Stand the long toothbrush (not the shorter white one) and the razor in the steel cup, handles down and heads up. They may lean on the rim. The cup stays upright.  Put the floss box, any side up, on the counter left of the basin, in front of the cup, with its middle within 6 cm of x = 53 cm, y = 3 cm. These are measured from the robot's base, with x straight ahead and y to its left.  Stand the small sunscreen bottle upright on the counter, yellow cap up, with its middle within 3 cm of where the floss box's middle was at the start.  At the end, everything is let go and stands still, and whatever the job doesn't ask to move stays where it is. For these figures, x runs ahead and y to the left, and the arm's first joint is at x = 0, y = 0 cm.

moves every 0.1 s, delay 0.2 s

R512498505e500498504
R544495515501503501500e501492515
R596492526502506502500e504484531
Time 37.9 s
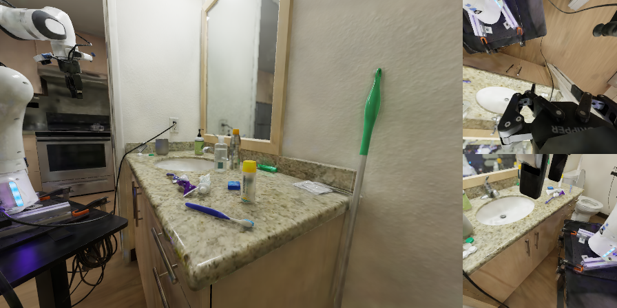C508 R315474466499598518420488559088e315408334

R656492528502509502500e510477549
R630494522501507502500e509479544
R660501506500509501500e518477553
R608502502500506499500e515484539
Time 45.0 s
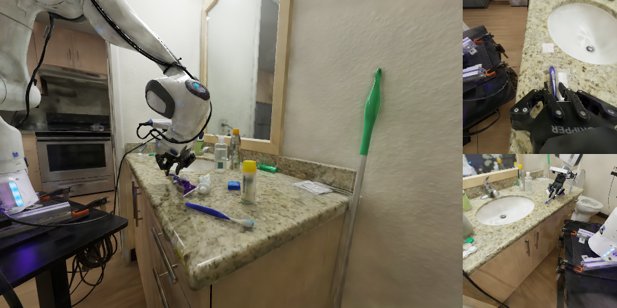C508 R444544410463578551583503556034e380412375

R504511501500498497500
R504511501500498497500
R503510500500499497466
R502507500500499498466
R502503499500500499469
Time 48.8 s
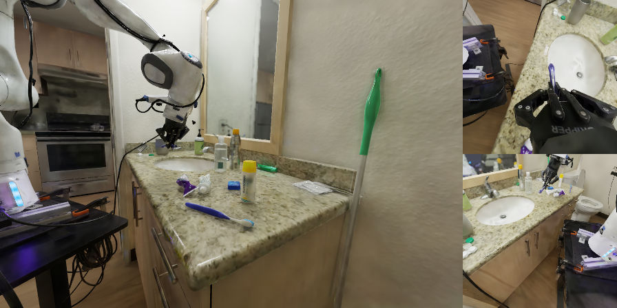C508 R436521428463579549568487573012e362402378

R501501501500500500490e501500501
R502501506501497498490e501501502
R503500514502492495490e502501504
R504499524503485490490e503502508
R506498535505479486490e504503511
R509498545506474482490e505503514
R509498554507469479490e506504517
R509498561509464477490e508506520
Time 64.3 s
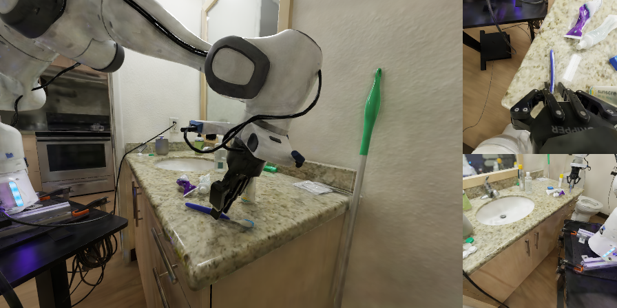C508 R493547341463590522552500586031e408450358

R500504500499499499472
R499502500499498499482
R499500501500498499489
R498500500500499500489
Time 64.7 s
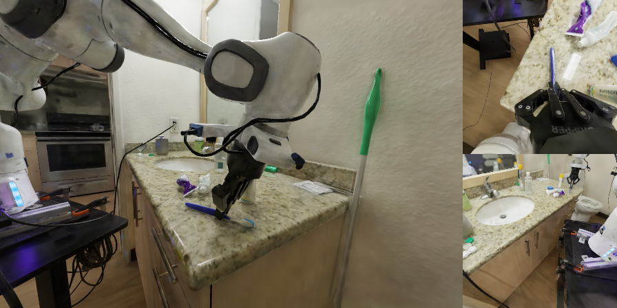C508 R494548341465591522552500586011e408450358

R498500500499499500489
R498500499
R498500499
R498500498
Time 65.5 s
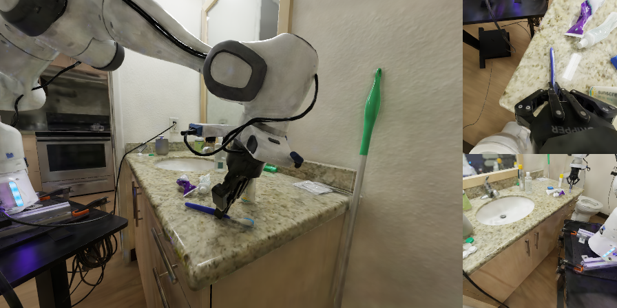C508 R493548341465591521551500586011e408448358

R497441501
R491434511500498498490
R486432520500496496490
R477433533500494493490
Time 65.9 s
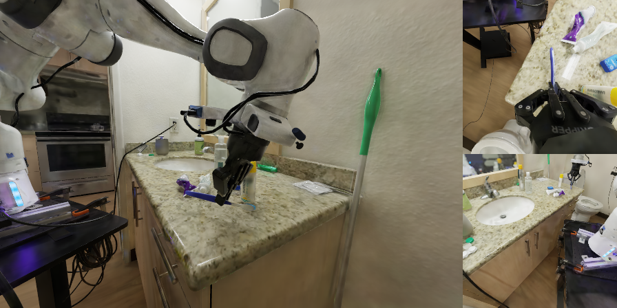C508 R494536342467592521550499586011e405441360

R470435541500492491490
R465437545500491489490
R461438547500490488490
R460439547500490487490
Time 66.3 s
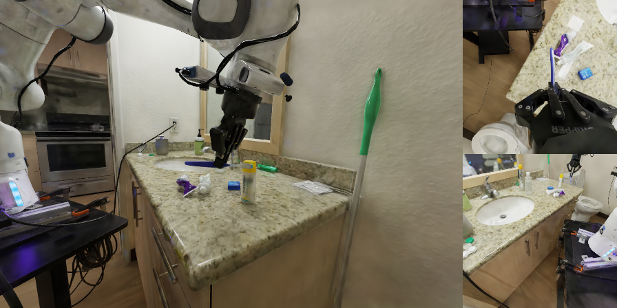C508 R490515355475595520543493590011e392424365

R461440546500490486490
R462440546500490486490
R464441546500491486490
R474457530499493489490
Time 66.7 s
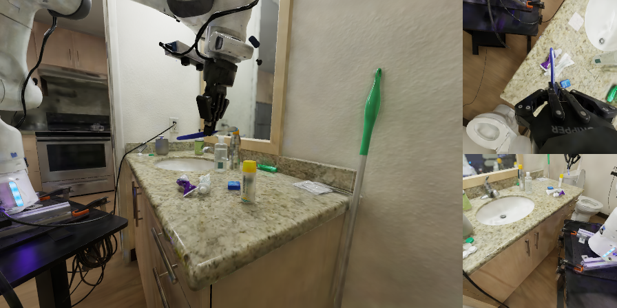C508 R482500368485597519534487593011e376410370

R484474515499496493490
R493488502498499496490
R500496495
R505498495
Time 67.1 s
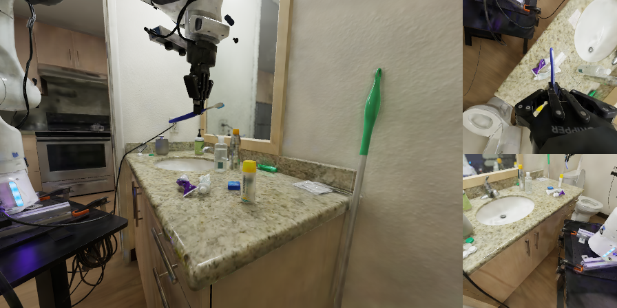C508 R474490377492598520528483595011e363402371

R506495495
R506494497
R505493498
R505494499
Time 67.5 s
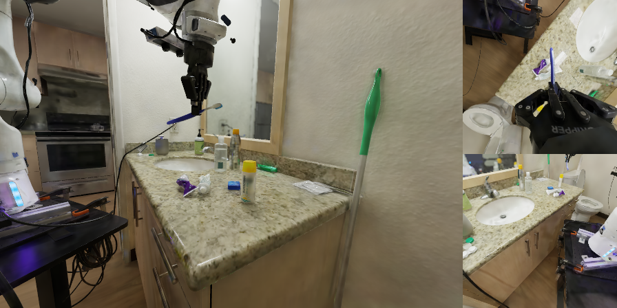C508 R474491376493598518527484595011e361402371

R504495499
R502497500
hold
hold
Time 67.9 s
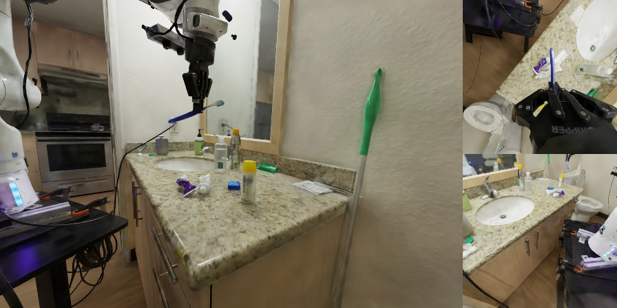C508 R475489376494598518527484595011e361402371

hold
hold
hold
hold
hold
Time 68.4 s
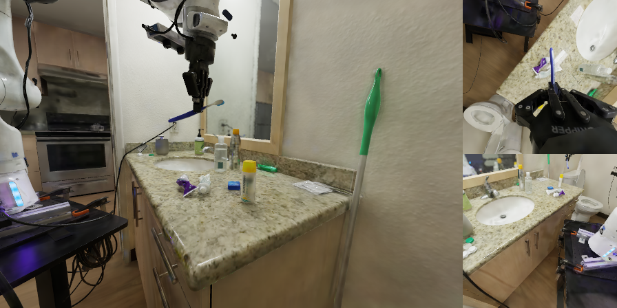C508 R475489376493598518527484595011e361402371

R501502501e503501501
R501504506497499501490e503501502
R501507514493498501490e504501505
R501510525489497500490e504502509
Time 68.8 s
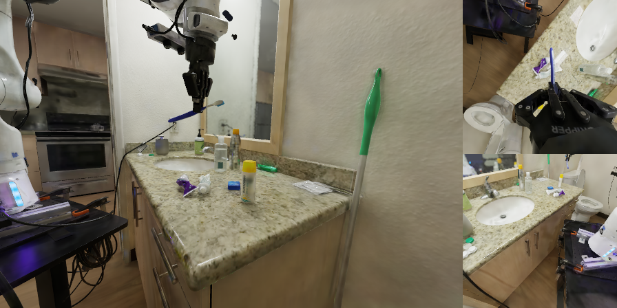C508 R475490376493598517528485595011e362402371

R503513537485496499490e504502512
R505515547482495497490e504502516
R507516557480493493490e504503518
R508516566479492489490e503503521
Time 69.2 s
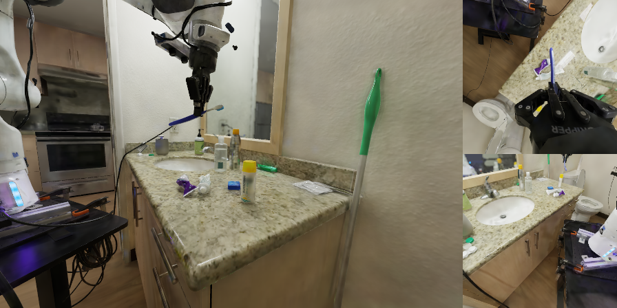C508 R475493387491600500523502597011e363403375

R508515576479490485490e502503522
R505513587480488482490e499503524
R500511599482485478490e497502525
R493508611486483475490e494502526
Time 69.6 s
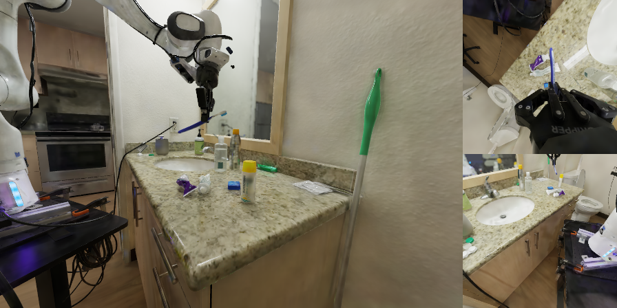C508 R477496407503598478516521596011e365404381

R484506622490480472490e491502525
R472503632495477471490e489501525
R458501639501475471490e487501524
R465502596503481481490e489500515
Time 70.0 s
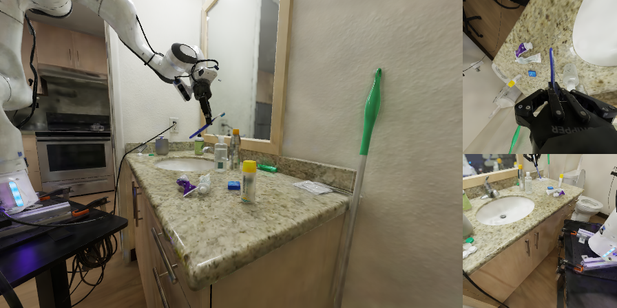C508 R475496444535588468506532594011e364405389

R454501598505480482490e488500514
R444499605508477482490e488500515
R422498624512472481490e486501517
R432503592510478488490e487500513
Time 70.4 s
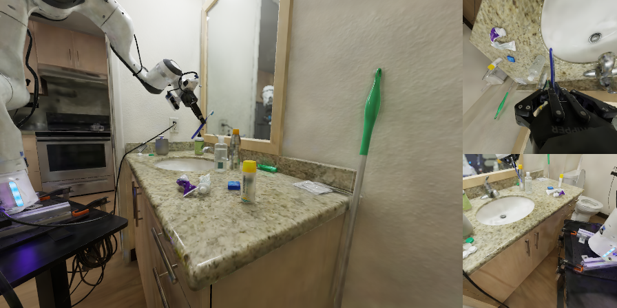C508 R463494479561577481493529596011e361406396

R419503589511477489490e486499512
R411501587513475490490e485499511
R394501593516472491490e485500511
R416505564511479495490e487499508
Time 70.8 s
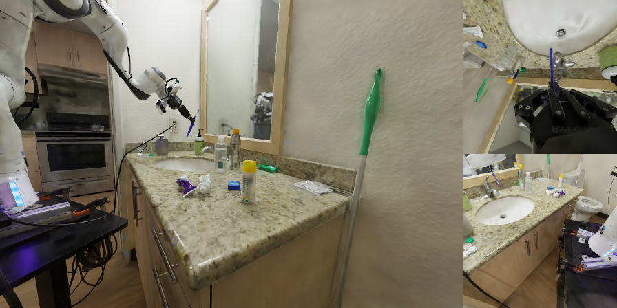C508 R440492512574567506475519595011e358407401

R412505556510479497490e487499507
R411504551510478498490e488499506
R405504549511477499490e488499506
R407506540509479500490e488499505
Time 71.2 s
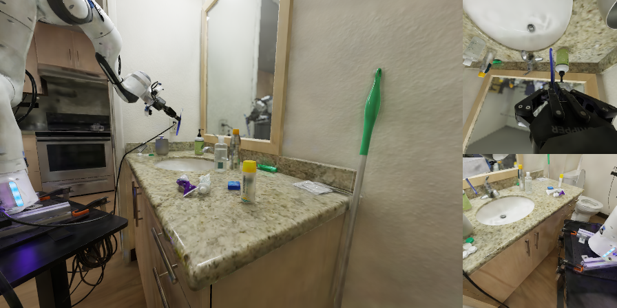C508 R413489534574559532455508589011e355407405

R422508528507483501490e489499504
R446509515504487501490e492498501
R469510505501491501490e495498499
R484511498499494501490
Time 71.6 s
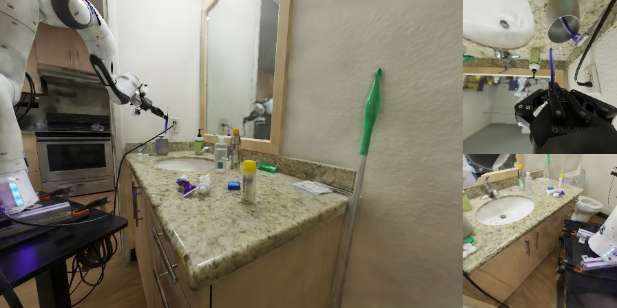C508 R389488547568553549442500581011e353408407

R490511496498496501490
R490511495498496501490
R490511495498496501490
R490511495498496501490
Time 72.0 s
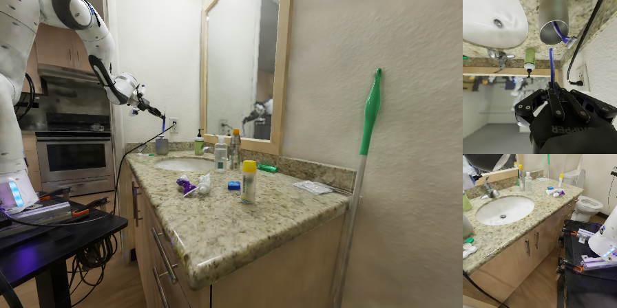C508 R388488548568553551440499580011e353408407

R492509495498497501490
R496506495
R499501496
R501498497
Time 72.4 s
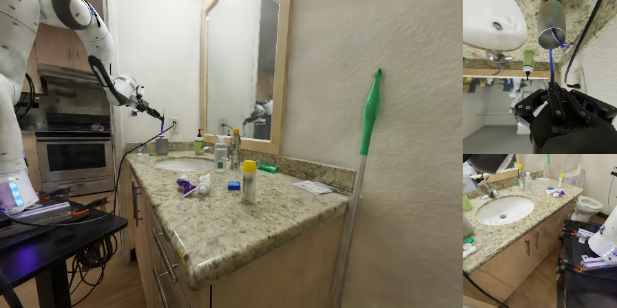C508 R385491547565555552438499578011e353408407

R501496498
R500496498
R500497498
R499498499
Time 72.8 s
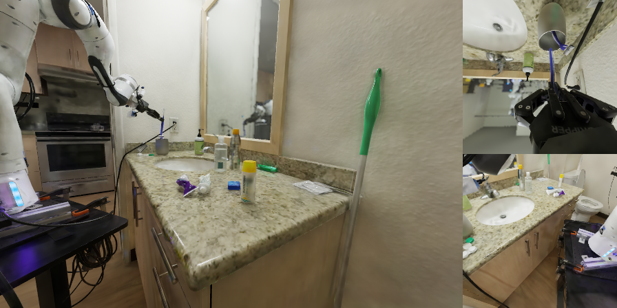C508 R385491547565555552438499578011e352407407

hold
hold
hold
hold
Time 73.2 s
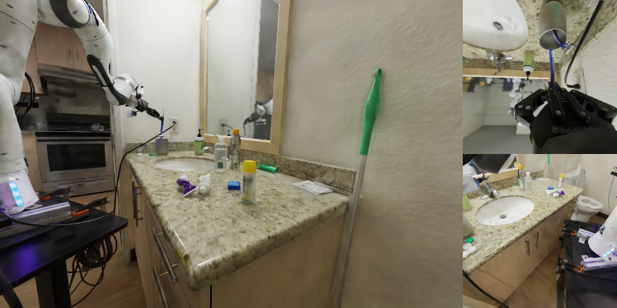C508 R385490547566554553438500578011e352407406

hold
R510505508501500501490
R520509515502500502490
R523518519503500503490
R522527524503500503490
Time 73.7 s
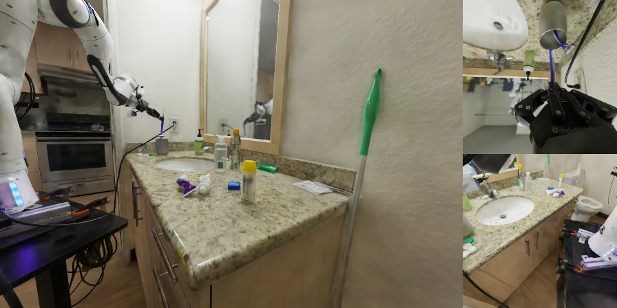C508 R388491546566554552438500578011e353408407

R513537521503500503490
R503543517503500503490
R497544513503500503490
R495543511503500502490
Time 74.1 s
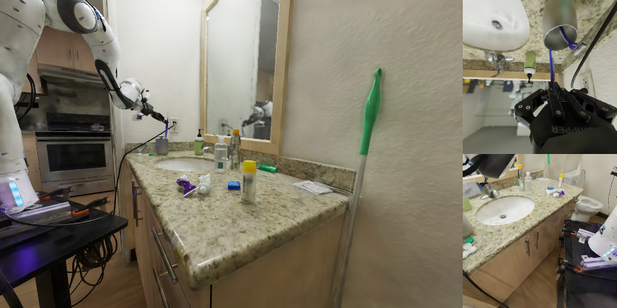C508 R392499548565555552438499578011e357411410

R496541508503501501490
R497541506503501501490
R498532505503502500490
R499524505503502500490
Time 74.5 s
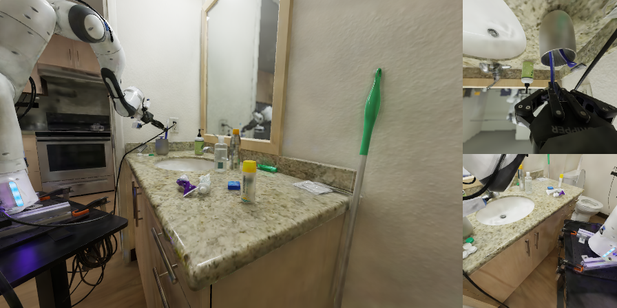C508 R390511549563556554437498577011e360415415

R500514505503502500490
R500508505503502500490
R501504506503502499514
R501502506502502499514
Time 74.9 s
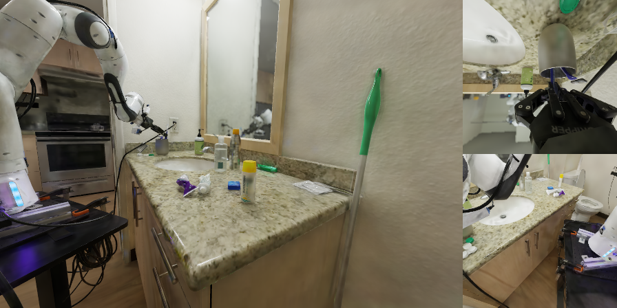C508 R390517549563556554437497577011e361417417

R501502506502502499514
R502503505502502500505
R502503505
R501503506
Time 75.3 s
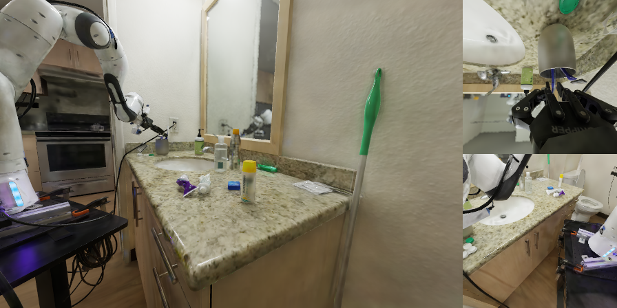C508 R390517549564556553437497578025e361417417

R501502506
R500501505
R500500504
R499499502
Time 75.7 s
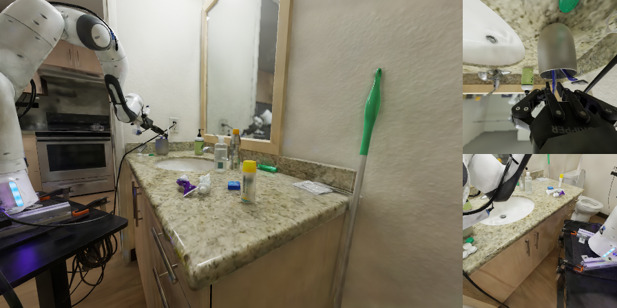C508 R390518550564555553438496579025e362418418

hold
R491487493
R484476485
R489462473498498500500
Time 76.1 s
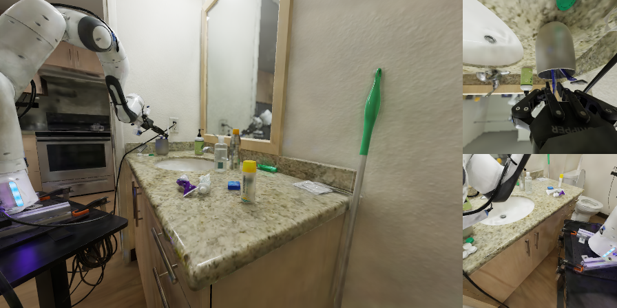C508 R390517551564555554438495578025e362418418

R497451459495498501500
R512444445490495503511
R524441437487493503511
R521456447490494502515
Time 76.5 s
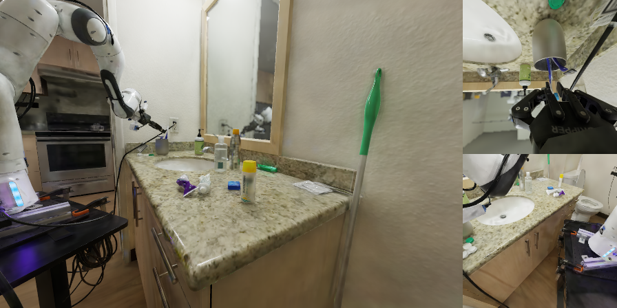C508 R387507547562557554437495577027e358412412

R522458446490494501506
R519460445489493503505
R520456444487492504506
R517461453491494501507
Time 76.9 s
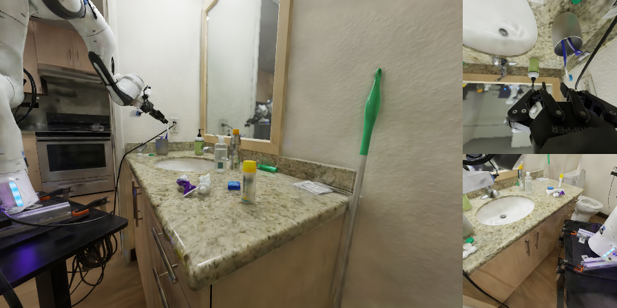C508 R395493536556565552432499574042e350404399

R518460454492494500505
R512471462494495500500
R516467459493494501506
R514472465495495500506
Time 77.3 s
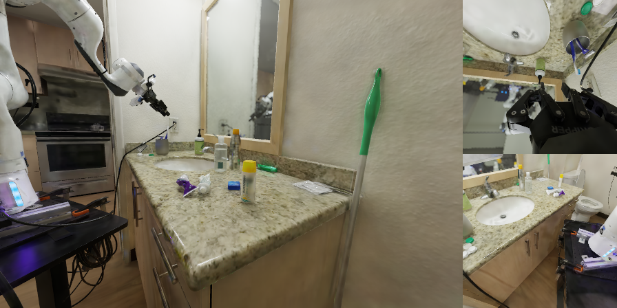C508 R401481525550572548428504570050e340399389

R518462460494494501505
R521454454493493502507
R526447447490492503507
R527441444490492503513
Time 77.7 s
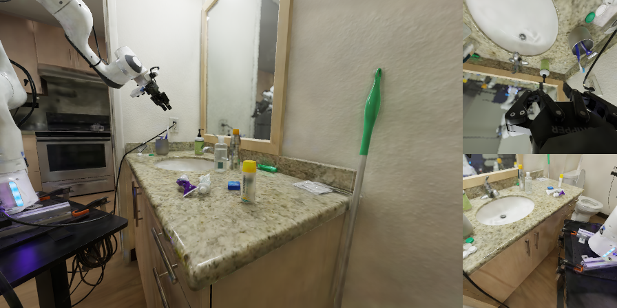C508 R406473518546576546425506566055e333398384

R526439446490491503506
R515456463493493503505
R506474479496494502500
R498490492499496502500
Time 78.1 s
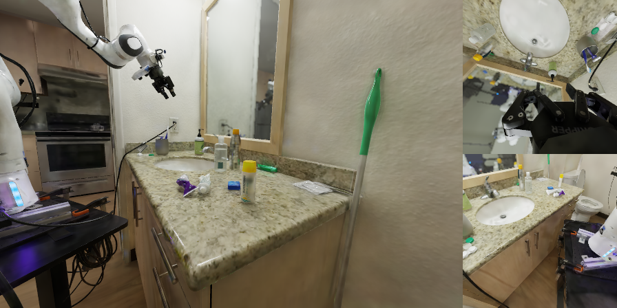C508 R416457502542582539421511561068e328397377

R496498497500497502500
R497499497500497502500
R499498497
R500497497
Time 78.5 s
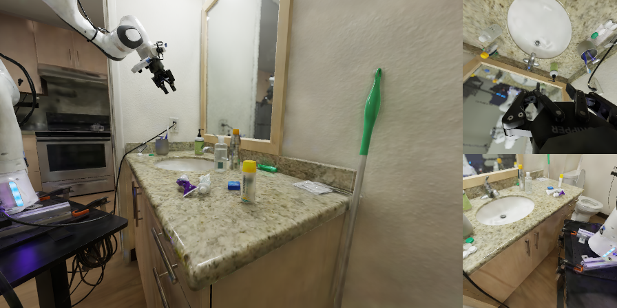C508 R415455501540583539420511559068e327397375

R500497497
R499497498
R498497498
R499498499
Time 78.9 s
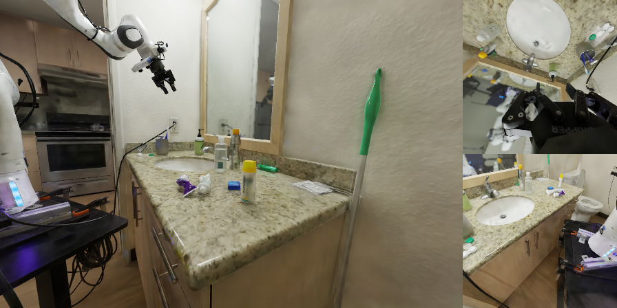C508 R416455500538583540419510557068e327397374

hold
hold
hold
R504502498e501500501
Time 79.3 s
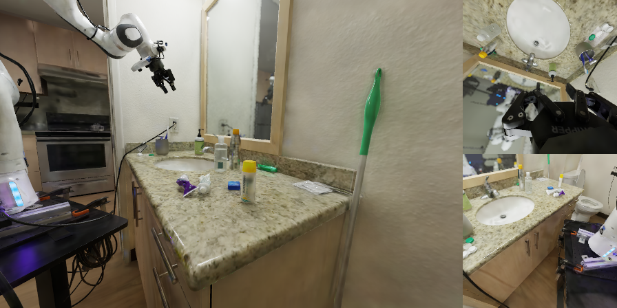C508 R415454500538583540419510557068e327397374

R513507495498500500500e505500504
R528514489495499500500e512500509
R546523482491497500500e521500515
R564532475487495500500e532501521
R580540468484494500500e542502527
R591547460482493501500e551505531
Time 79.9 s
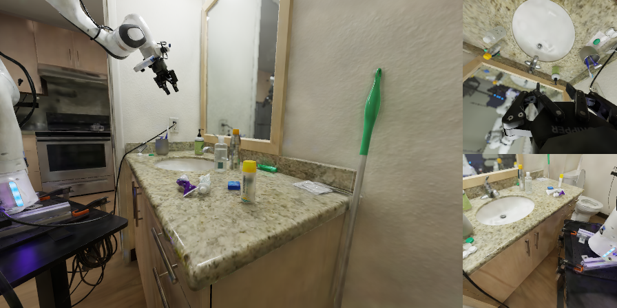C508 R427461492537587533417515553068e332397376

R599554451480491502500e558508532
R603560440478490503500e564512532
R603566429476488504500e568517530
R574548451482491503500e551514523
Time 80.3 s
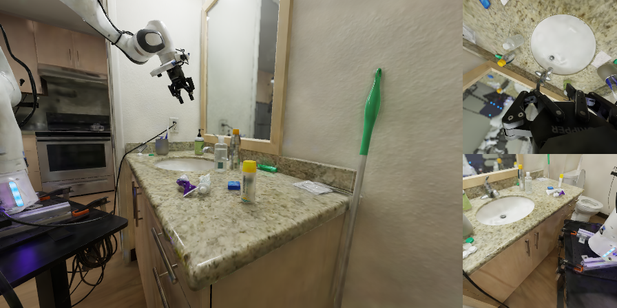C508 R450474477532593521413520544068e343398381

R571550444482491504500e553518520
R569554432481489506500e555521516
R572563413479487508500e560526513
R558548433485491506500e548522510
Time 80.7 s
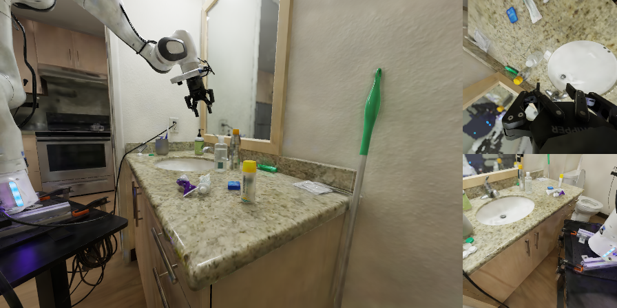C508 R471491456524597505407521531068e358402386

R555552427485491507500e550525508
R549553422484489509500e550528505
R546557411483488511500e551531503
R543557406484489512500e551533500
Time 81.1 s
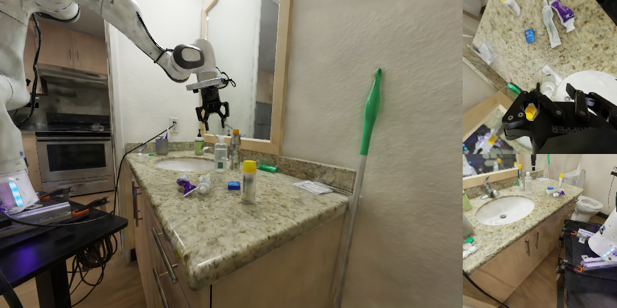C508 R485507431514599492403516518068e371408388

R537554412486490511500e547533499
R529546426488491510500e541531498
R522535444490492508500e532526498
R517523464492494505500e523520499
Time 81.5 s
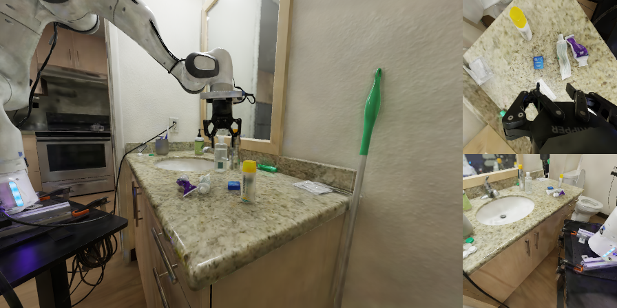C508 R494523402502598480400504507068e382415387

R514512481495496502500e515513500
R511505492496498500500
R509502496497499499500
R508502497497499499500
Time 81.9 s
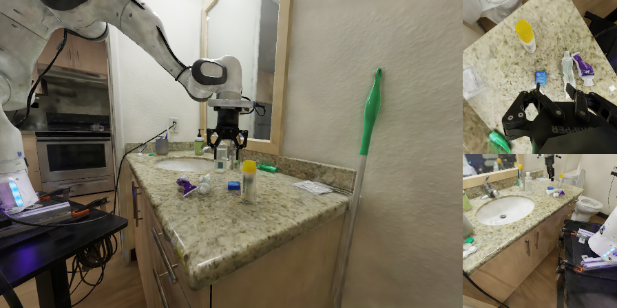C508 R496528394498597477400499503068e387419387

R507503497497499499500
R507504497497499499500
R506504497
R505504499
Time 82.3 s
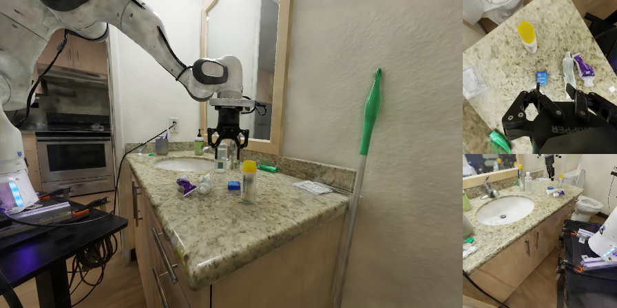C508 R497528393499597475400499502068e388420387

R503502500
R502501501
hold
hold
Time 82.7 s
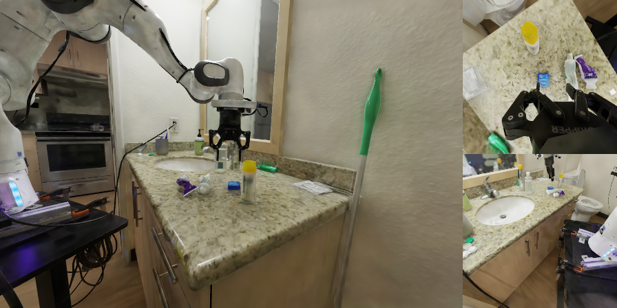C508 R498529393499596474400499500068e389421387

hold
hold
hold
hold
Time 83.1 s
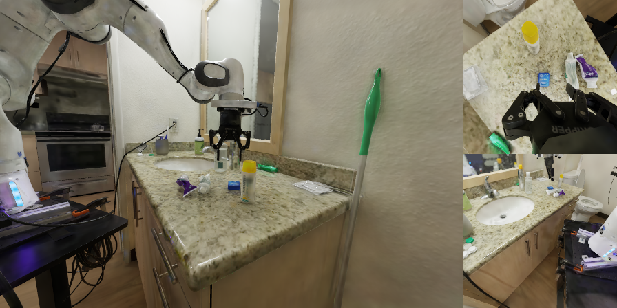C508 R498529393499597474400500501068e389421387

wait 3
R503511500
R508523499
R512534499
R518541499
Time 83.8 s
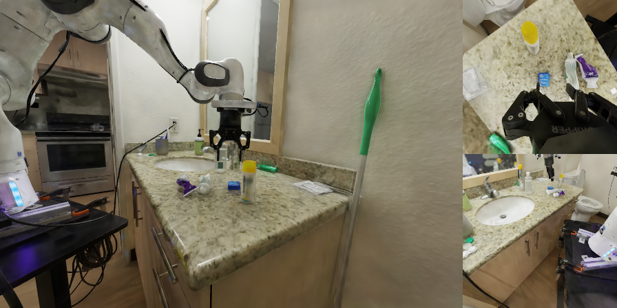C508 R498530393499596474400499502068e390422387

R518543498
R516542497
R513532497
R510523498
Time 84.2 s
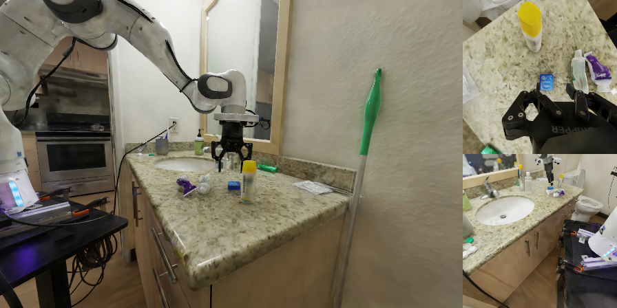C508 R500543392498596473400498502068e394427388

R508513499
R507507500
R507505501
R506504501
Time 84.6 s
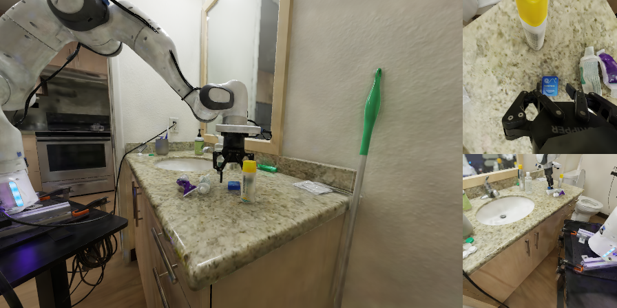C508 R501547391498596473400498502068e397430388

R506504501501500498460
R506504500501500498460
R506504500500499498460
R505504501500499499460
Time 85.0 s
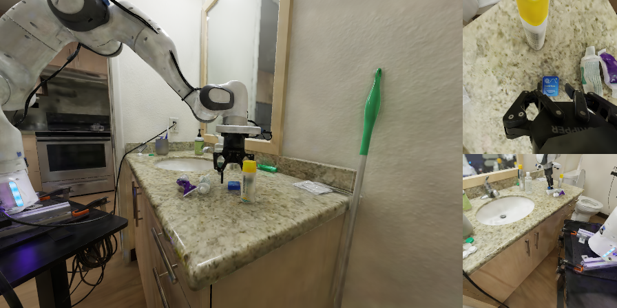C508 R501548391498596474400499502055e397430388

R505504501500499499460
R504503501500500499460
R503504501500500499460
R502504500500500499460
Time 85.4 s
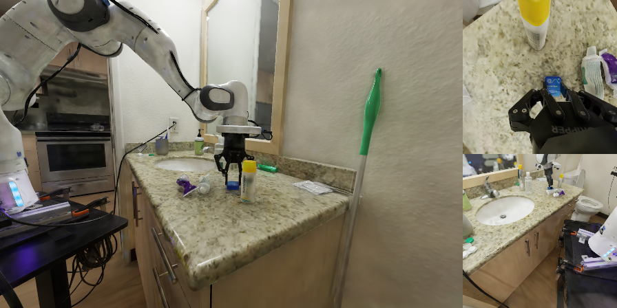C508 R502548391499596474400499502040e397430388

R501504500
R500504500
R500504499
R500503499
